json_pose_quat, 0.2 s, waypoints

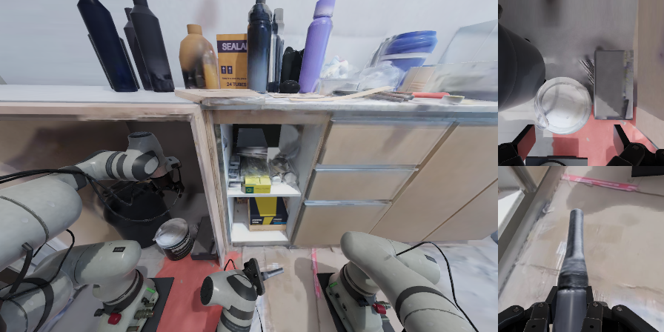R 62 -73 111, 33 -56 -76, -94 -24 -24, 34. L 305 369 429, 14 1 -99, 1 -100 -1, 88. Camera -223 -4 949, 84 -3 -54, -3 -100 2
{"right": {"position": [0.062, -0.073, 0.111], "rotation": [0.114, 0.715, -0.606, 0.330], "gripper": 0.034}, "left": {"position": [0.305, 0.369, 0.429], "rotation": [0.005, -0.998, -0.004, -0.070], "gripper": 0.088}}

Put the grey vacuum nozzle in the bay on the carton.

{"right": {"position": [0.037, -0.044, 0.115], "rotation": [0.106, 0.740, -0.578, 0.327], "gripper": 0.000}, "left": {"position": [0.306, 0.369, 0.429], "rotation": [0.004, -0.997, -0.004, -0.071]}}
